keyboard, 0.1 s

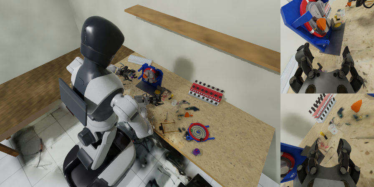R 216 1060 789, 94 24 24, 7 55 -83, 66. L -66 1026 1077, 96 17 -22, -27 44 -86, 99. Camera 1164, 0 77 63, 100 0 0

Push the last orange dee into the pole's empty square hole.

R> d11 f3 s11 k2
